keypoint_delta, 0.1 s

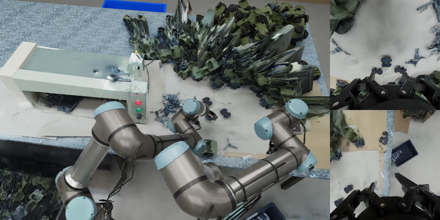R 475 1037 478, 0 100 0, -7 -1 -100, 87. L 253 1183 754, 44 79 42, -69 0 72, 88. Camera 1269, 0 84 54, 100 0 0

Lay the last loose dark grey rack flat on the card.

R500500500500500504500500495 L461432479499500501499500501
